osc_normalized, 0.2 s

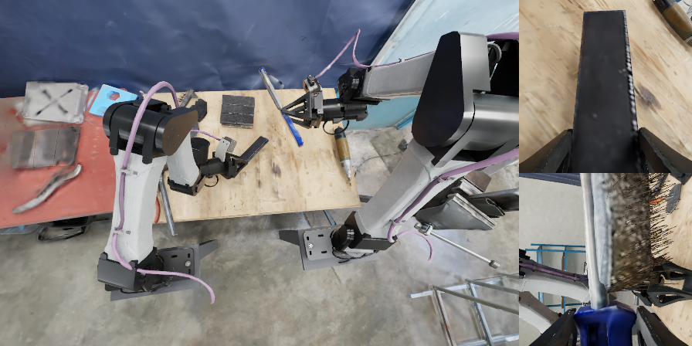R 352 -140 276, 16 96 -24, 14 -26 -95, 38. L 302 0 65, 28 -81 -51, -65 -56 52, 42. Camera 63 2 741, 26 -9 -96, -13 -99 6

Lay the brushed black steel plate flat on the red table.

[0.000, 0.000, 0.000, 0.000, 0.000, 0.000, 1.00, 0.003, 0.008, 0.048, -0.117, 0.178, 0.015, 1.00]
